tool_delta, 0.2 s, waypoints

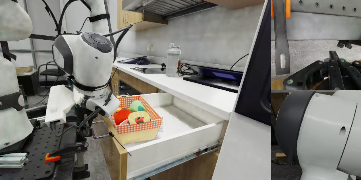R -171 301 414, -26 92 30, -36 -38 85, 1. Camera 387, 1 29 96, 100 -5 0

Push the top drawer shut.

R502500498500500500499
